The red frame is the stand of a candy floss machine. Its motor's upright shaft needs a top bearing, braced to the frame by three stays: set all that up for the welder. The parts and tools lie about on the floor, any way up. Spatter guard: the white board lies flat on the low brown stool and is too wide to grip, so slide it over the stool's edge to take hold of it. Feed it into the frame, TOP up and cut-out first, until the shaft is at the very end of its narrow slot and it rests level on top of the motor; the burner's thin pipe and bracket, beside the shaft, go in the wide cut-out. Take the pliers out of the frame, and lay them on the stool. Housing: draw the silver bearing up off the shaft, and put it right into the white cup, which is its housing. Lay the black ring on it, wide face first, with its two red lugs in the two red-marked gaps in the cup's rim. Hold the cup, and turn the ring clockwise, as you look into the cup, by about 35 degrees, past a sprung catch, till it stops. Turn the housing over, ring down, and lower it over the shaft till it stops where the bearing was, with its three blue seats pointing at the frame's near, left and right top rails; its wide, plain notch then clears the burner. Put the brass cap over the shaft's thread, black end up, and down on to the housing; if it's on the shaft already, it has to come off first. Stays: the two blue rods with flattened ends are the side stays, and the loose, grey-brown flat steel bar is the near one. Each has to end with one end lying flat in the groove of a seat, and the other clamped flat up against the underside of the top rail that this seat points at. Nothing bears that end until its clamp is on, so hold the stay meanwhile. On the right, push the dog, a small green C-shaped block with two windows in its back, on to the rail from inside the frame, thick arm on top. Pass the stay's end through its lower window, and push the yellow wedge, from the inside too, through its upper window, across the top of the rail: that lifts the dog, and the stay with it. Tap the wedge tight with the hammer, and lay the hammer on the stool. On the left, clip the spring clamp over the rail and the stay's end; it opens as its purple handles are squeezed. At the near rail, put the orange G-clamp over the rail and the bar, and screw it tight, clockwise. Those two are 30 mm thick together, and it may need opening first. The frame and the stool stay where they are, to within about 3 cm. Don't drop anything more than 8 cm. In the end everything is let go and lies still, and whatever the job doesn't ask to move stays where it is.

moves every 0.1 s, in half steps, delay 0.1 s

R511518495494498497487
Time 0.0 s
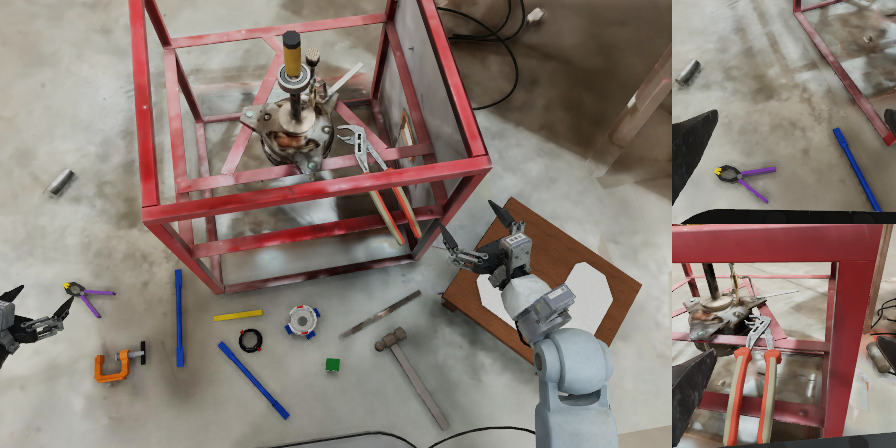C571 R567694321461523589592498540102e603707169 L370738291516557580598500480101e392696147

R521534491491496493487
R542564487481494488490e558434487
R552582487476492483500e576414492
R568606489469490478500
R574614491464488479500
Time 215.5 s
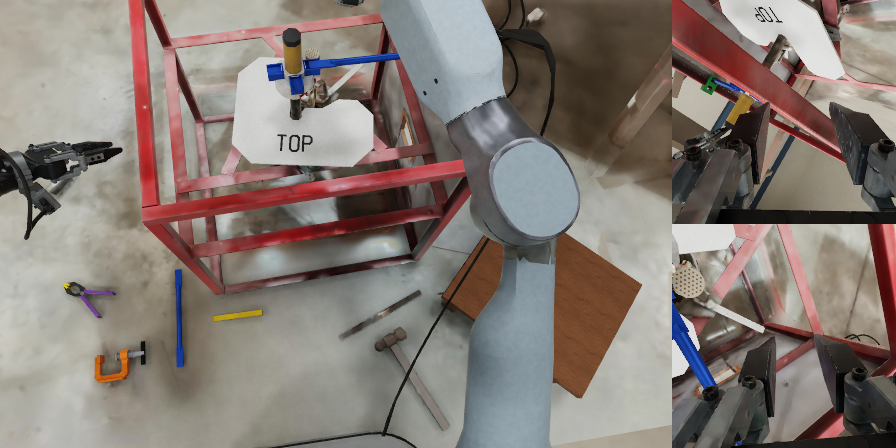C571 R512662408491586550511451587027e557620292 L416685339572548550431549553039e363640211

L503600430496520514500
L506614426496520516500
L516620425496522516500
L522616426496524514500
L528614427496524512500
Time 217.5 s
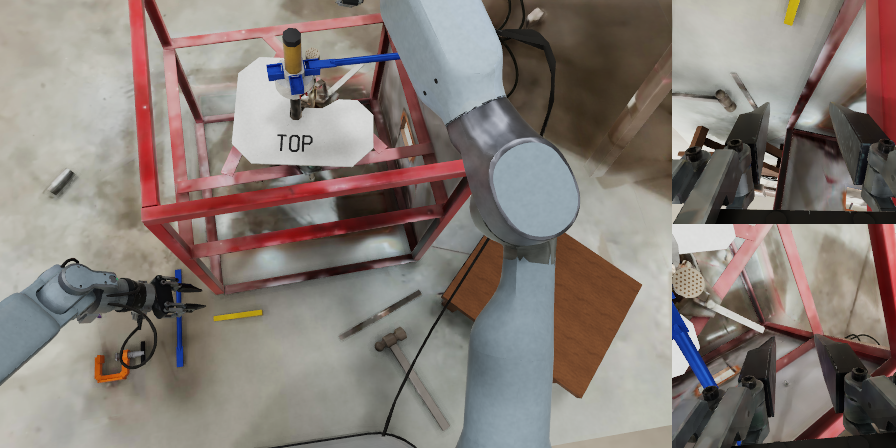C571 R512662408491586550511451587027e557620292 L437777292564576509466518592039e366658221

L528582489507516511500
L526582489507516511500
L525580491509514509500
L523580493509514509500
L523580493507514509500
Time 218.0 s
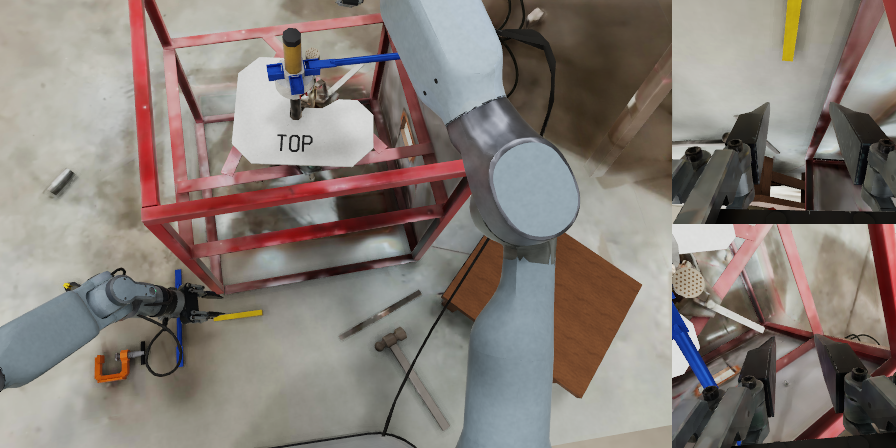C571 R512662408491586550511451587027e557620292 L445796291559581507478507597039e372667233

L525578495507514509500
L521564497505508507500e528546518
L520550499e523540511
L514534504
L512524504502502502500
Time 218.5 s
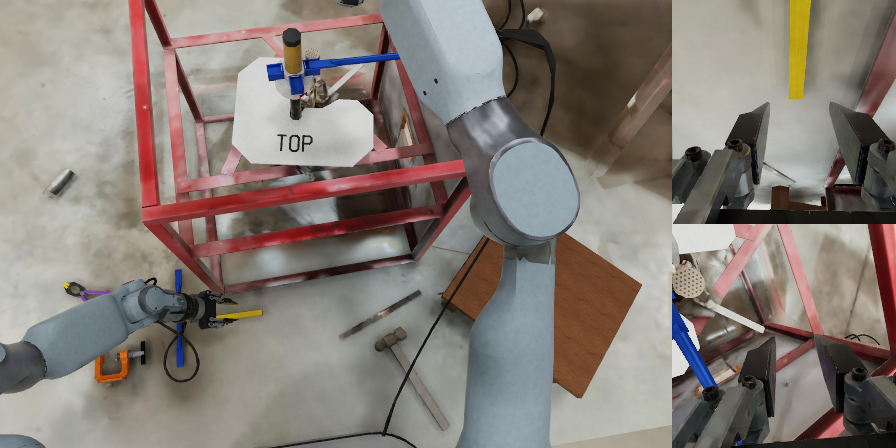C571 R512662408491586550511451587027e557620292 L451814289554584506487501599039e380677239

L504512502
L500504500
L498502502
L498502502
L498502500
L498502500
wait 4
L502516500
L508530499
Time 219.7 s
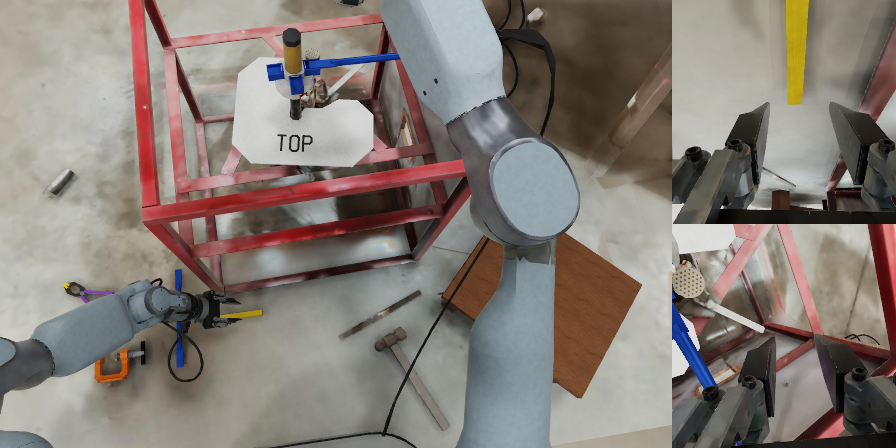C571 R512662408491586550511451587027e557620292 L452816290554584506488500599039e381679240

L516542498498498500500
L518548500
L518540502
L516532504
L511520506
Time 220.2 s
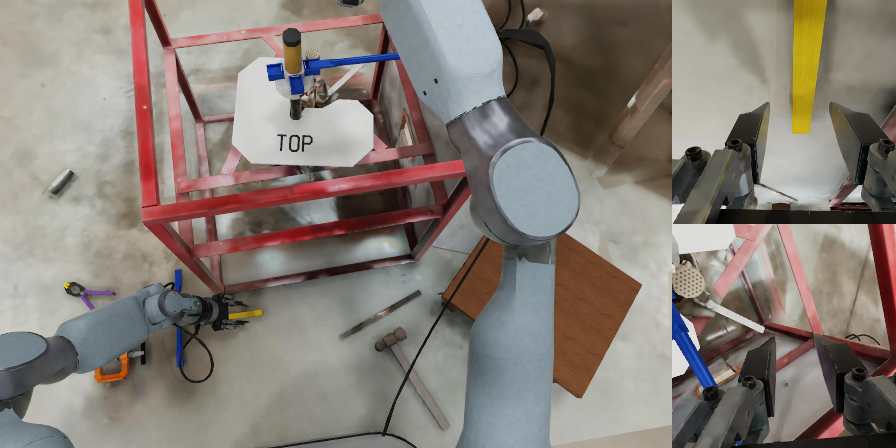C571 R512662408491586550511451587027e557620292 L456826289554584506488501599039e387686243

L507510505
L503504504
L504500502
hold
hold
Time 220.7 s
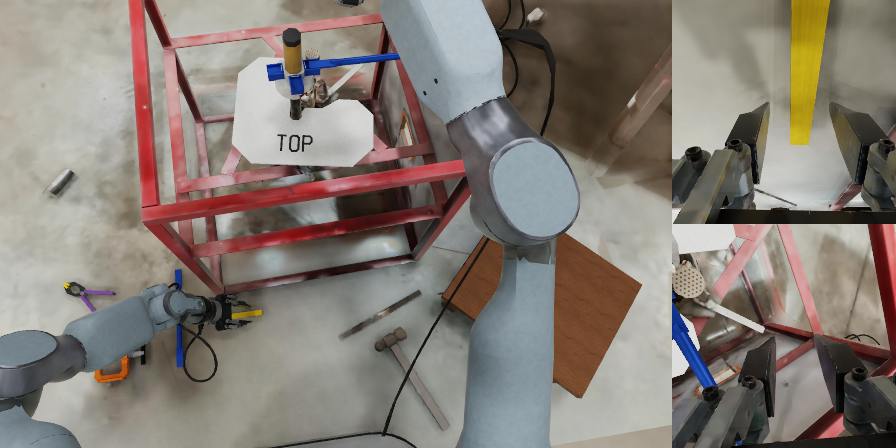C571 R512662408491586550511451587027e557620292 L457828290553584506487501599039e389688244

hold
L502498502500500500461
L502500502500500500461
L502500500500500500473
L502498500500500500487
L500498500500500500487
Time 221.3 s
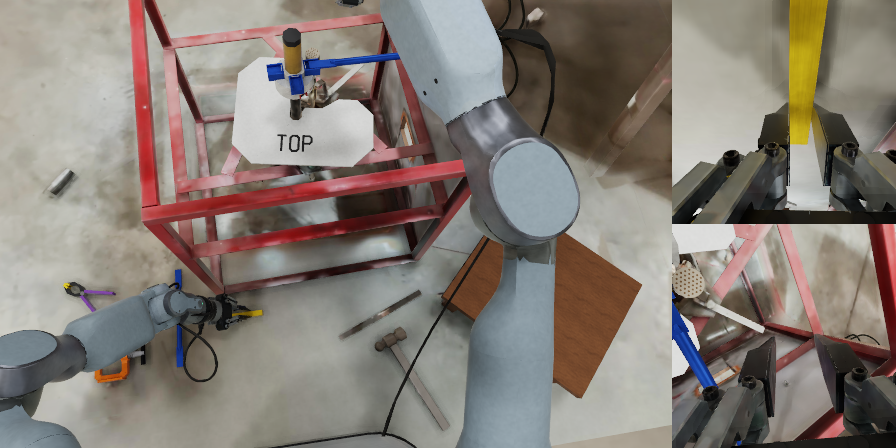C571 R512662408491586550511451587027e557620292 L458828290553584506487501599014e389688244

L500500500500500500487
L502474500
L500448502
L501434504
L506434501
L506458499
L506484499
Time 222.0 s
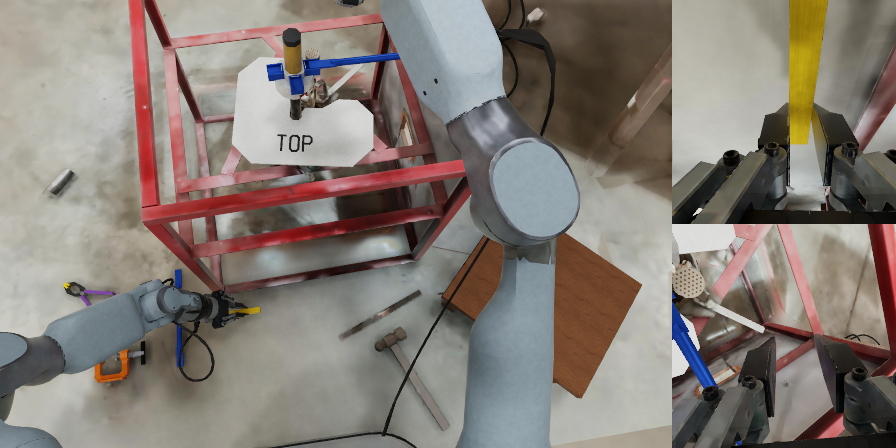C571 R512662408491586550511451587027e557620292 L457817290553584506487501599014e383681242

hold
hold
hold
R502500484497496506513 L514488498499498494490
R504502468494494511513 L531476498498496488490
R507502442491492521509 L555460497495494479490
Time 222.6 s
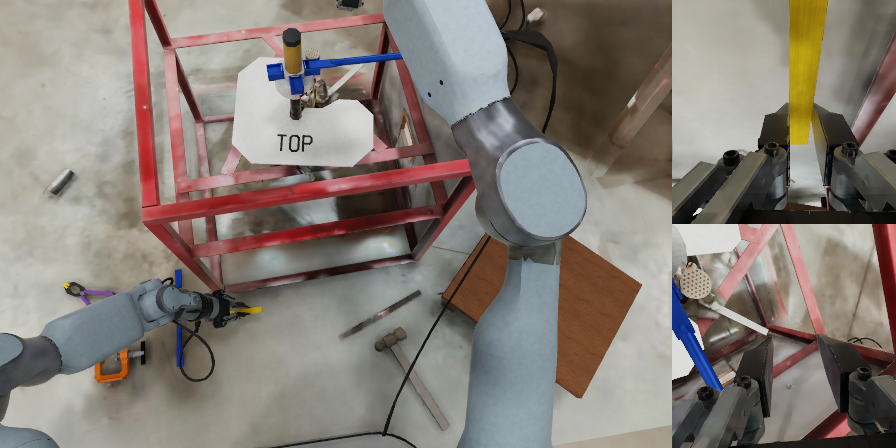C571 R512663406488587548511453587034e562620291 L459814290556583506486502599014e383680242

R502500424488488529500 L573448495493492473490
R501500413488484531500 L579440496494492471490
R502504409488486533500 L577438498494492471490
R502508405488486533500e608528460 L575436500494492471490
R502506405488486531500e599526454 L572434501492492471490
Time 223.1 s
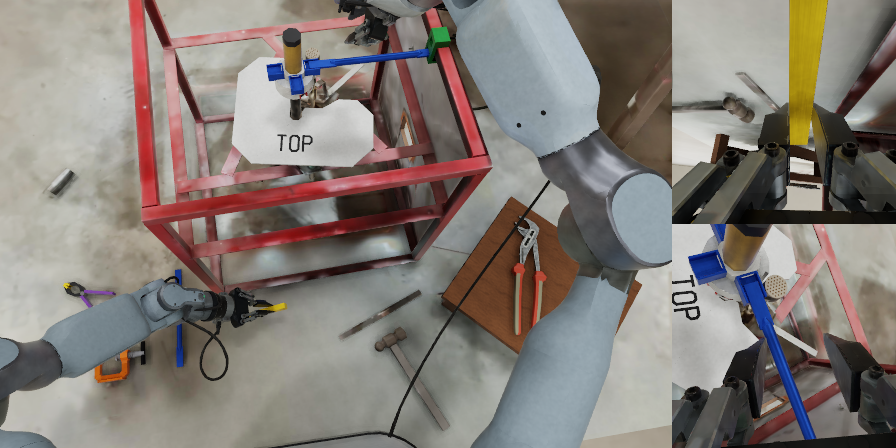C571 R514663386461584537513466593040e589626285 L478801290573568507481511597014e382681240

R506508404488488529500 L570428501492494471490
R502506404488490531500 L566426503494494469490
R503508400488490533500 L564422504496494469490e498518482
R501506397488490533500 L558422503494494469490e498518482
R501506397488490531500 L554414507494492469490
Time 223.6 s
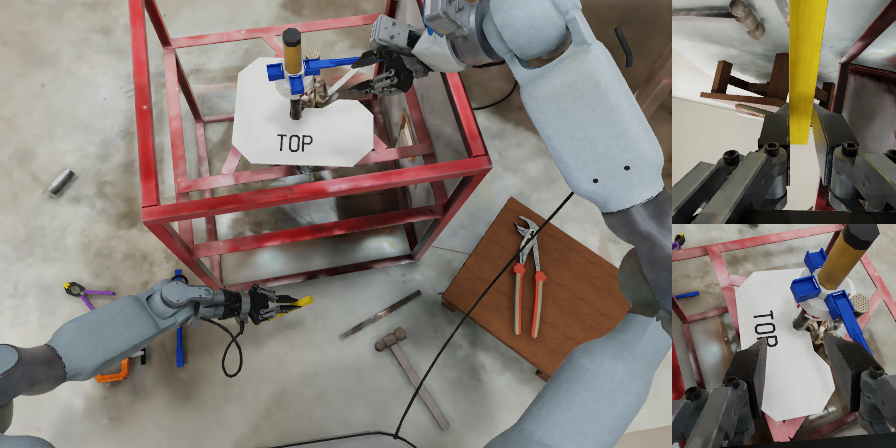C571 R515664362435572523513480597040e611636273 L495782290588546508479523595014e382684238

R497506395488490531500e565538434 L549414508496494469490
R497508395488492533500e560536429 L546410506496496469490
R499510397486492530500 L539412507496494469490
R497512397484492530500 L535406509498494469490
R495508397486494532500 L529408508498496469490
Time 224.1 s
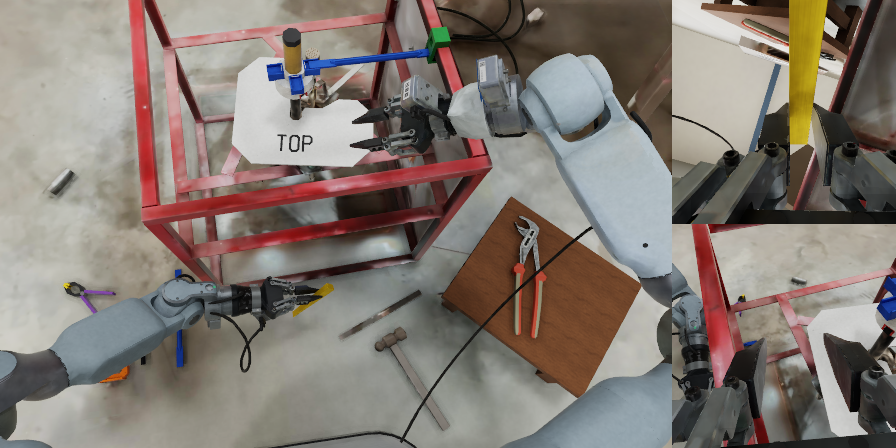C571 R515664337415551510509496599040e627646255 L507759292597521512482533593014e382686235

R495514399486494530500 L523402509500496468490e499518480
R495518401486494530500 L517402508500496468490e497520475
R492524404483494534500 L511390509498494466490
R492536404482494534500 L505382511501494464490
R493558416479496536500 L497372508503494460490
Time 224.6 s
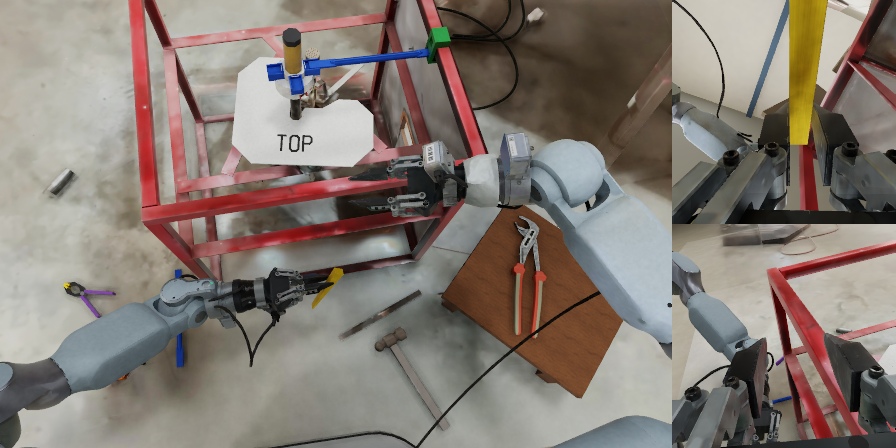C571 R514666313403523501503509600040e636651237 L511733295598492516488539592014e381690231

R493572429479498538500 L491368507503494458490e500528466
R503588442477504535500 L479370503503494458490e501532460
R511592449476506533500 L469370504504492456490
R516580456479508525500 L469394502504494466490
R517566462483510520500 L474418499503496474490
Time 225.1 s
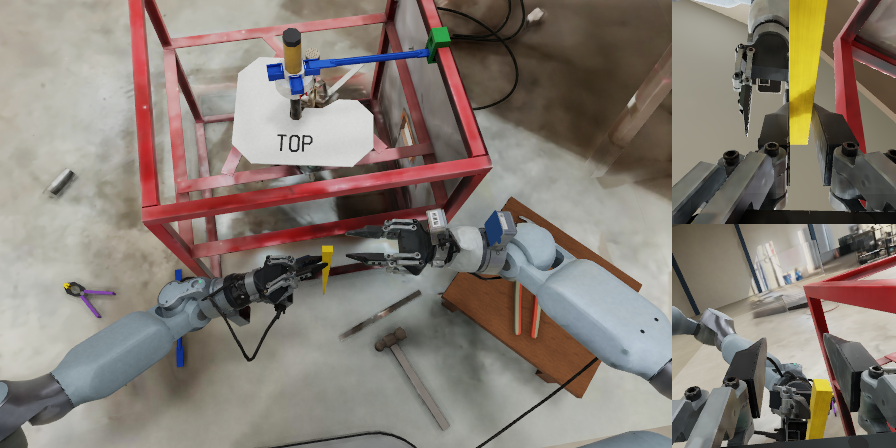C571 R514682297401490502499525597040e638653230 L507701297588457520498539592014e381695224

R510546469488510517500 L472424498503496474490e506526469
R502540472488508513500 L472426498503496474490e511534465
R490524481491504509500 L474434501503496478490
R486514486493502505500e498520500 L476442499505496480490
R487504492498502504500e498516498 L482458498504498486490
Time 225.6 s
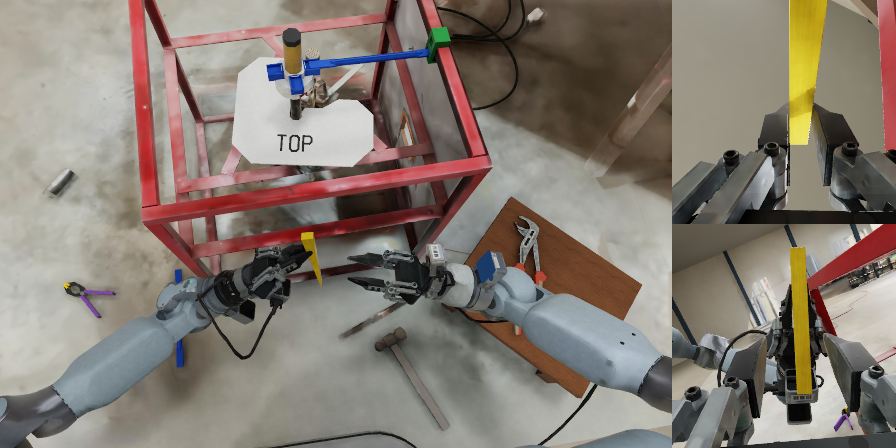C571 R515692291403479510502534594040e637655231 L500683297576439522502536593014e382699219

R491504493498502504500 L490472499501498490490e511524479
R495502495 L496484499e510522481
L498494500
hold
hold
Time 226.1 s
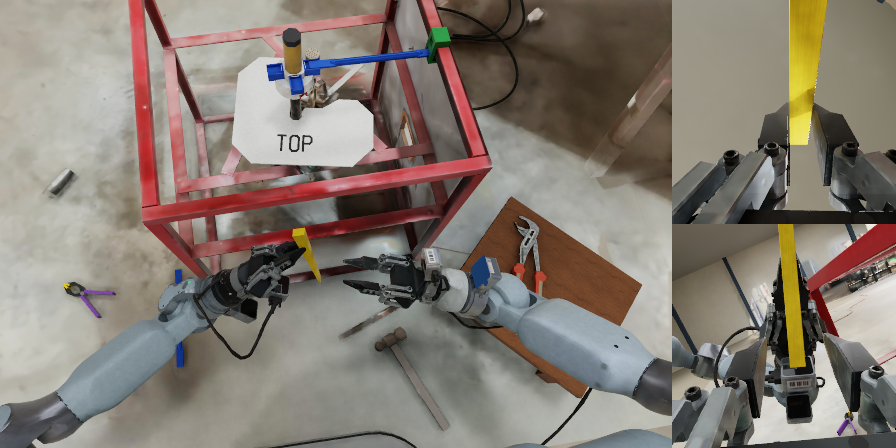C571 R514693290403477511502535594040e637657230 L498678296572434522503535594014e384702217

hold
R481496504
R463492507
R453488504
R457486505504498501500
R463486503
R469488502
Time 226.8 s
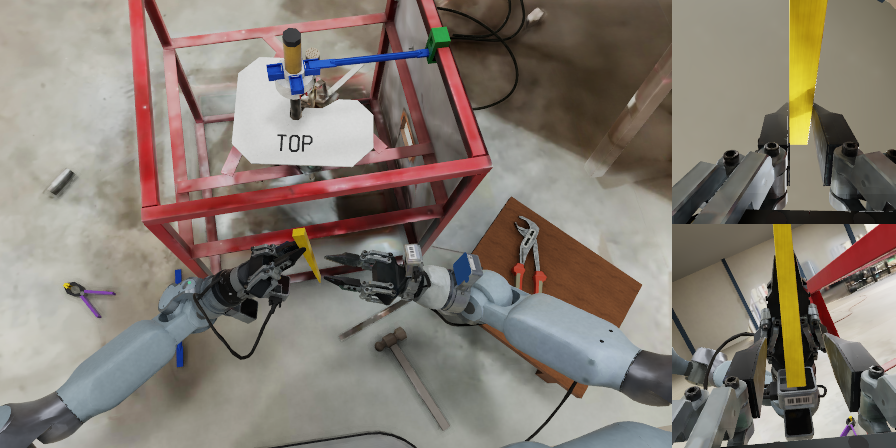C571 R505692292403477512503536593040e636661235 L498678296572434522503535594014e384702217

R471490502
R473490503
R484492500
R494494499
hold
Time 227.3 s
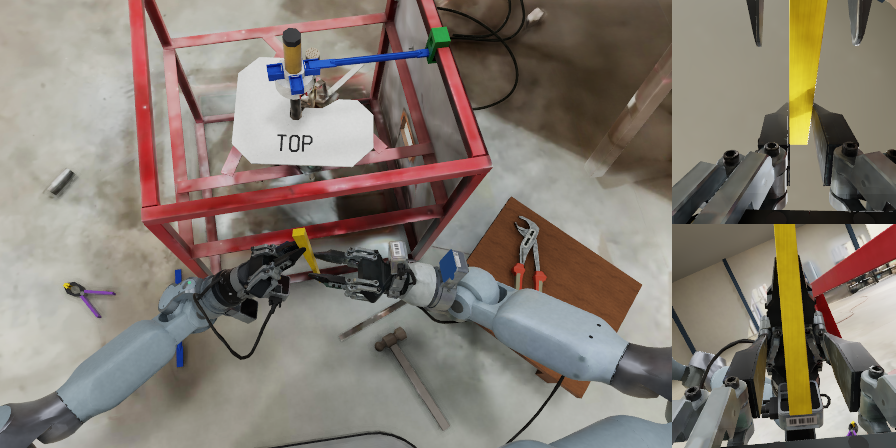C571 R499690292403477511502535594040e634663237 L498678296572434522503535594014e384702217

hold
R500498500502500500460
R500498500502500500460
R500498500500500500472
R500500500500500500488
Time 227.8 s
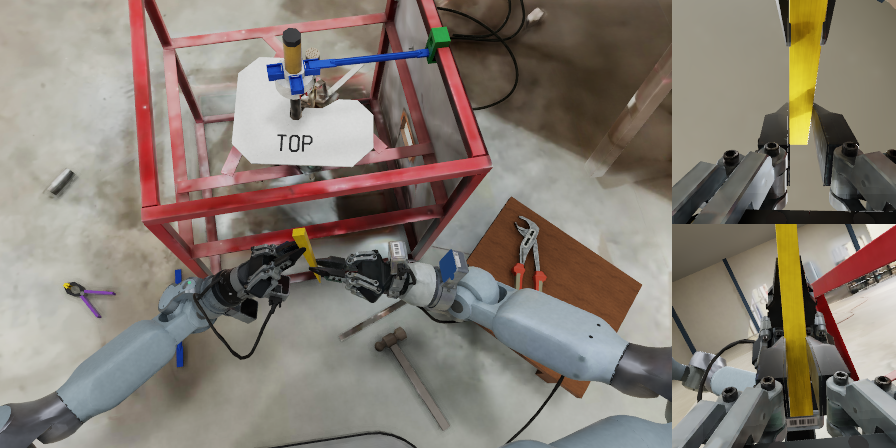C571 R499690292403476511502535594013e634663237 L498678296572434522503535594014e384702217

R500500500500500500488
R500500500500500500488
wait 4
L498500500500500500516
L498500500500500500516
L490508497500500500514
L482516496e503512476
L472528494e502514468
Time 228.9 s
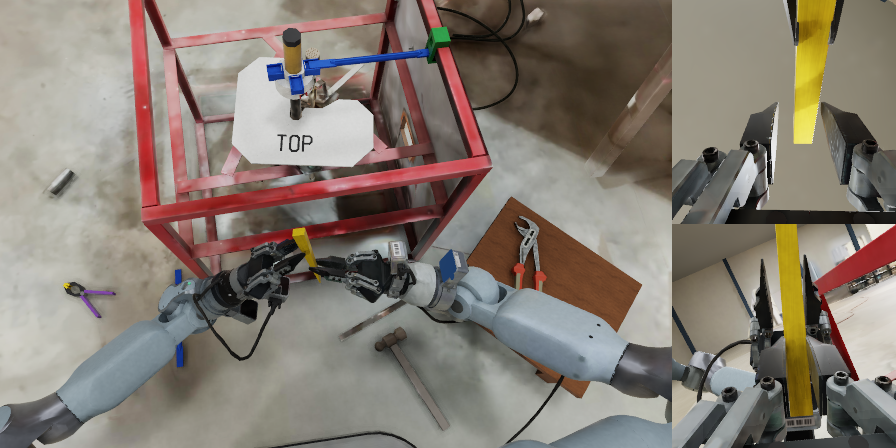C571 R499690292403476511502535594014e634663237 L497678295572434521504534594028e384703216

L466532498
L472530496
L482520502
L484516500
L482516500e505512478
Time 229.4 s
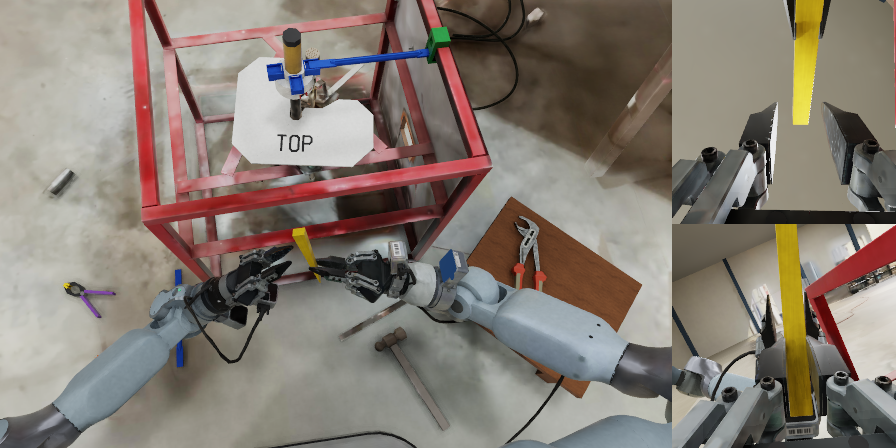C571 R499690292403476511502535594014e634663237 L492683294572434522504535594029e384704211

L484518500e507514477
L486516502
L488514500
L488514500
L486514500
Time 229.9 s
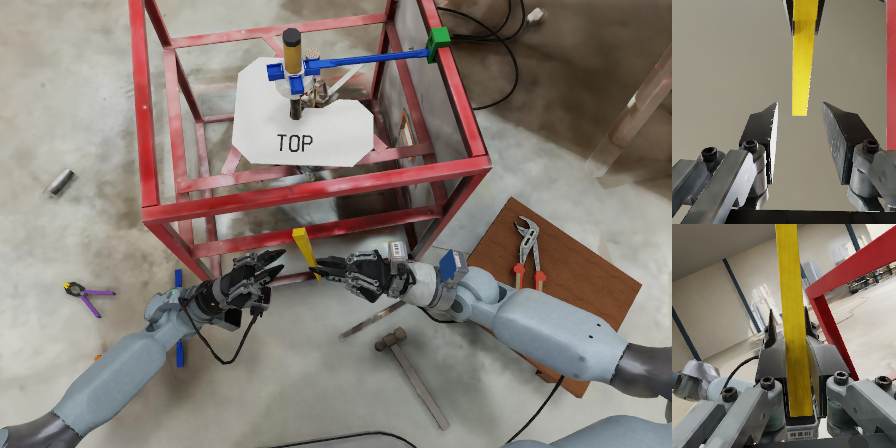C571 R499690292403476511502535594014e634663237 L489686293572434521504534594029e384706208

L490512501e504508484
L494508503e506508487
L496504503
L498504502
L498504502
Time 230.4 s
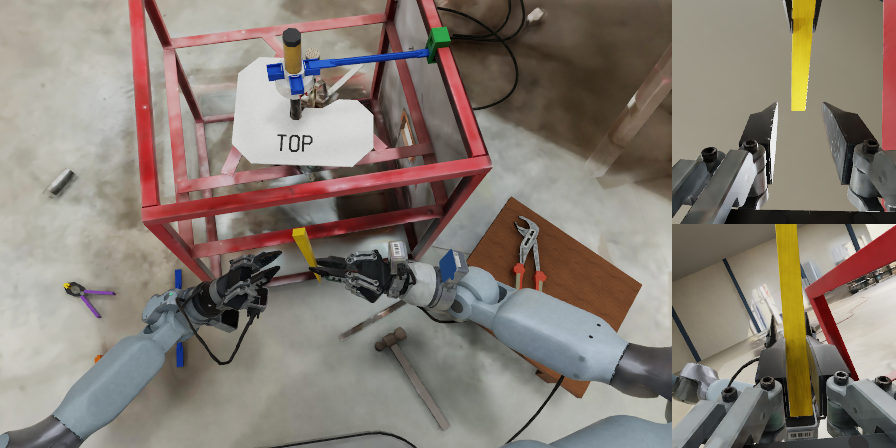C571 R499690292403476511502535594014e634663237 L488687293572434522504535594029e385707206

L498504502
L498504502
L498504502
L498504502
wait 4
R499500508507500495490 L500500500500500500515
R498502514511500489490 L500500500500500500515
R502502529523504479490 L500500500500500500510
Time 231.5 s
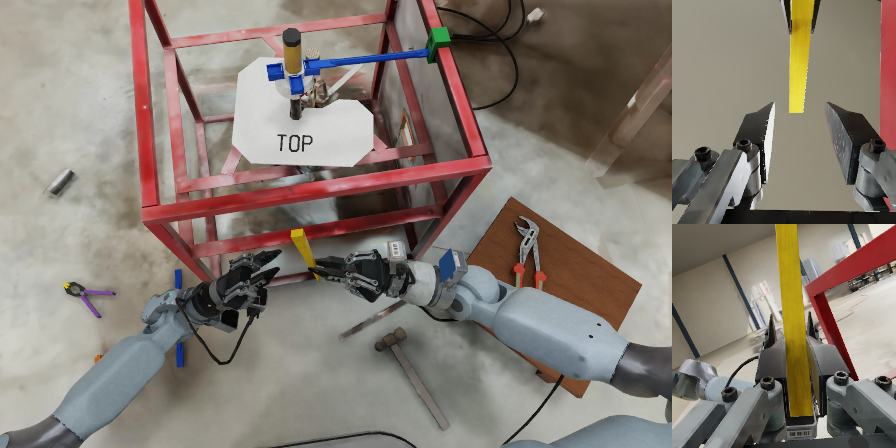C571 R499690293403478510503533595014e635662237 L487687293572434522503535594037e385707206

R507504539532506470490
R517492541536506468490
R522484533534504468490
R532478530530502470490 L503486504496500503500e496498487
R537472527528502473490 L505474507493500507500e486488486
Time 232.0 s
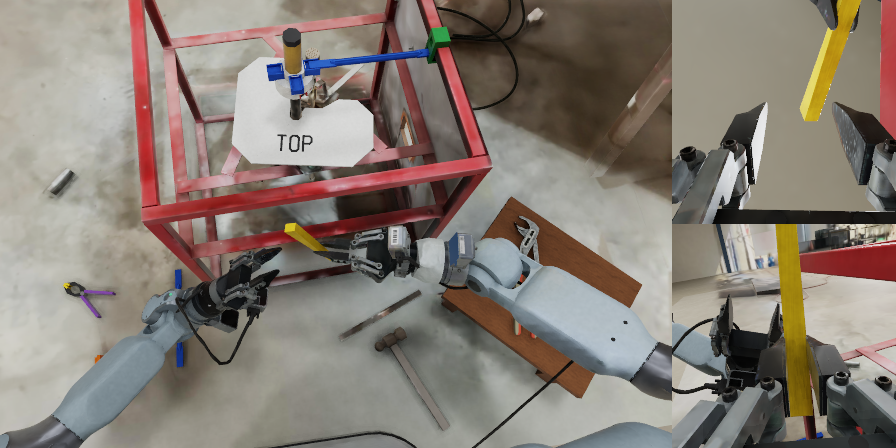C571 R501691300401500511511507599014e636657234 L487687293572434522503535594043e385707206

R545460526528502473490 L511440509488498513500
R549448525528500471490 L521418513481498520500
R547438524525500477490 L523406507484500518500
R543436524521500480490 L524412503486500516500
R540440521518500482490 L521426507488500517500
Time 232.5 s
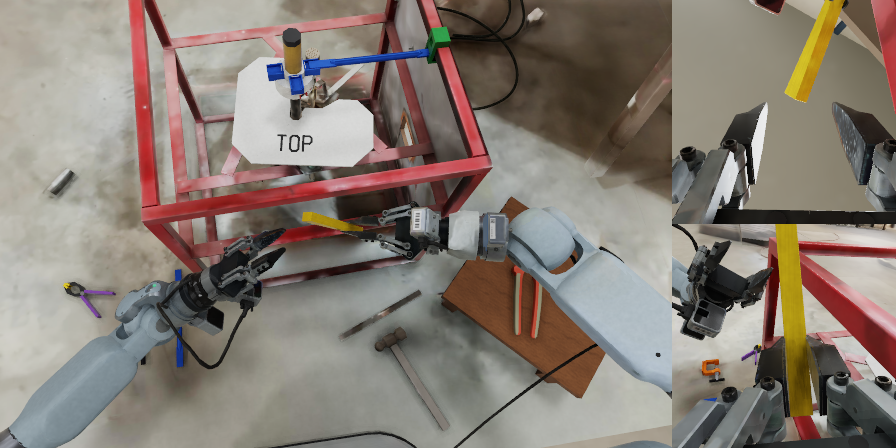C571 R513681306404524513509480598014e639650225 L491674298580451534494550586043e375695203

R539438525518500484490 L519430509488498515500
R556430550521502480490 L522424531481494520500
R571420574525504477490 L530416548477494525500
R566426599527508481490 L527414558478492527500
R556442610526510485490 L524424562479490525500
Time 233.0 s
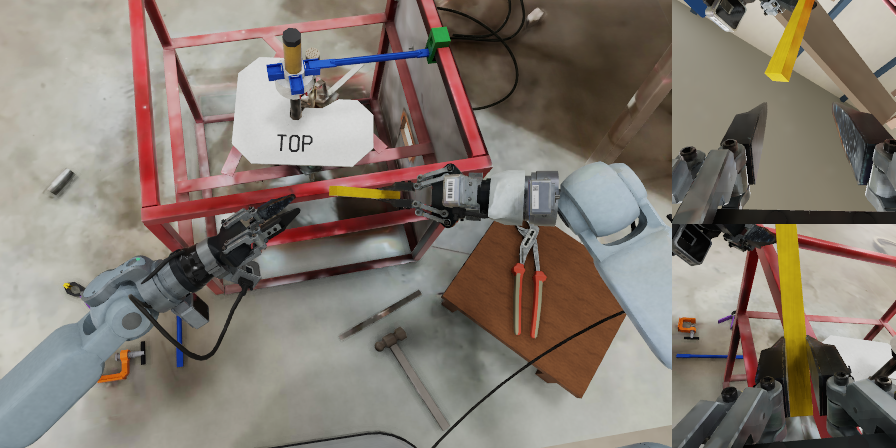C571 R526665317410538519503462592014e639650226 L496659309585476547478565573043e370684207

R535460601521510491490 L523436555483490522500e520500577
R520462591519510492490e483522554 L520446549486492518500e524502580
R501468573515508494490e481524554 L514456544488492515500
R488468561512506498490 L509462543490492513500
R491480539508504499490 L515474536493494509500
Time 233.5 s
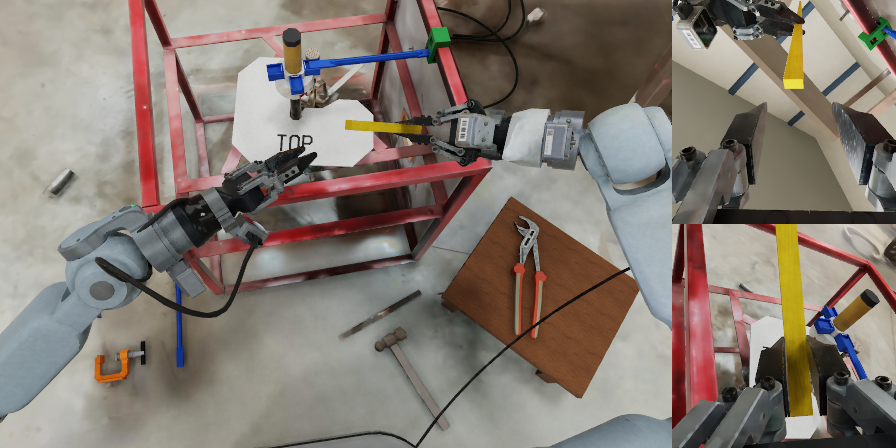C571 R531656337415542531505447585014e635653238 L500649322583499556461571559043e374682223

R497484524506504501490 L520482531495496507500
R502492512 L523492523496500503500
R501496506 L520494521498500502500
R501498504 L514500516
R502498502 L511498509
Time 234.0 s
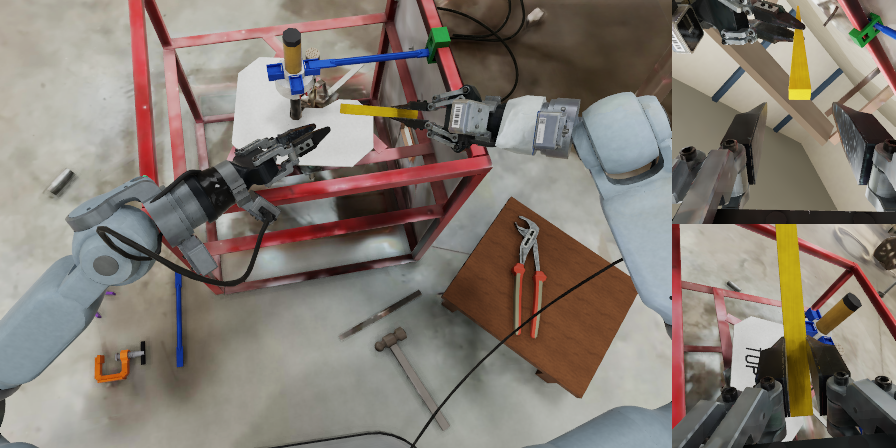C571 R529654343416541535506443582014e634654242 L504645330581507558456572554043e379681235

R504498502 L505498505
R504498502
R504498502
R504498502
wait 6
L518504514500498502500
L538506531
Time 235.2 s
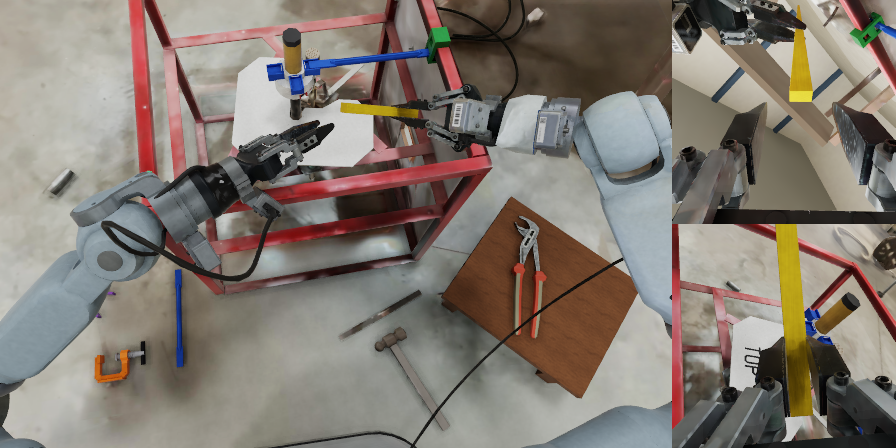C571 R529654343416541535507443582014e634654243 L505645331581507558456572554043e380681237

L542504532
L532504530
L527502526
L527502522
L514502514
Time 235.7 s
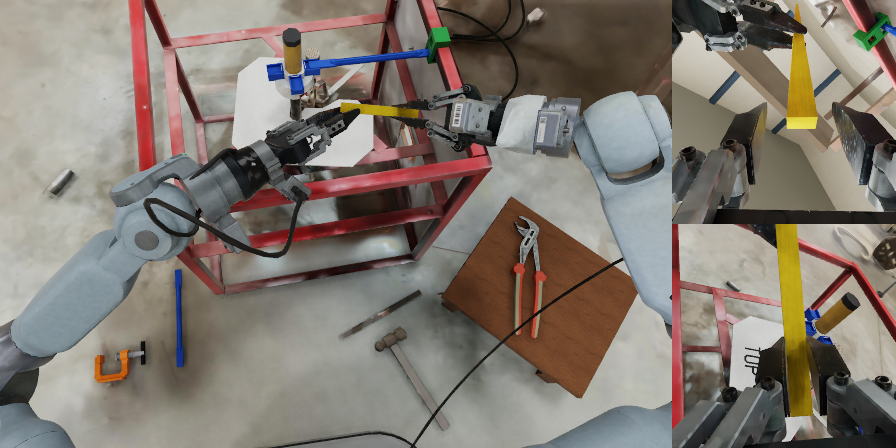C571 R529654343416541535507443582014e634654243 L515646338581508559455571553043e388682247

L503502506
hold
hold
hold
L498498500500498502460
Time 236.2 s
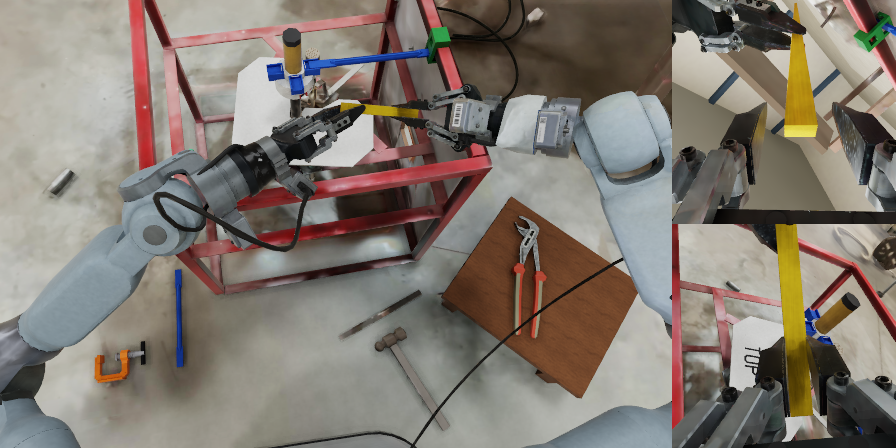C571 R529654343416541535507443582014e634654243 L516646339581508559454571553043e389682248

L500498500500498502460
L502498498500500500469
L500500498500502500482
L501500496500502500482
L502500496500500500482
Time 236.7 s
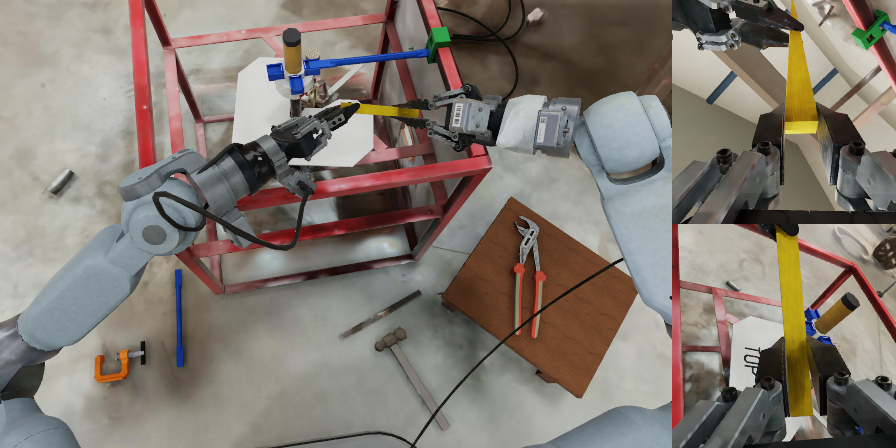C571 R529654343416541535507443582014e634654243 L516646340580508559453571553019e389682249

hold
hold
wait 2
R500500500500500500516
R500500500500500500516
R508496497500500500513
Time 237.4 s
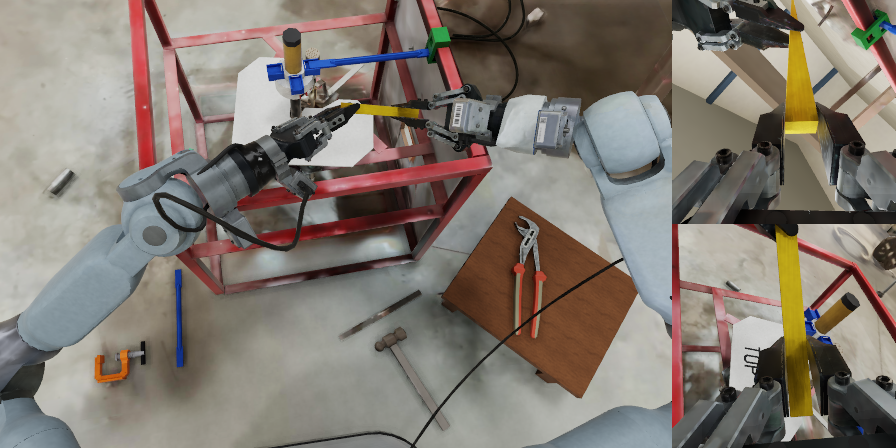C571 R529654343416541535507443582019e634654242 L516646339580508560453571553019e389682249

R519492492500500500505
R532484486
R534482484
R530482488
R515490492
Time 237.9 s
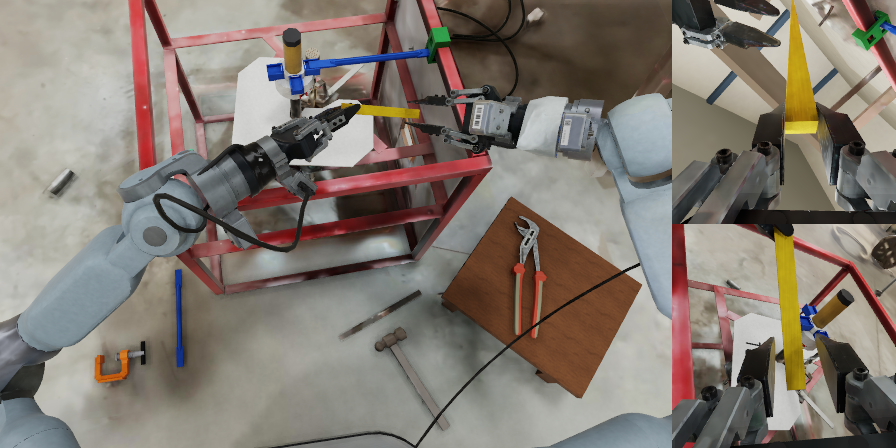C571 R536651341416541536507443582028e635653239 L516646339580508559453571553019e389682249

R513492494
R513494492
R515492492
R513494492
R513494494
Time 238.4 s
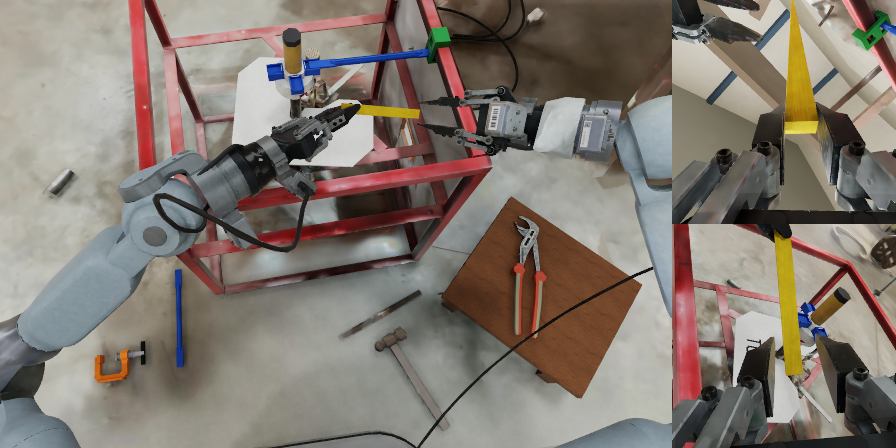C571 R539649339416541536507443582028e636652236 L516646339580508559453571553019e389682249

R513492494
R513492494
R507494495
hold
hold
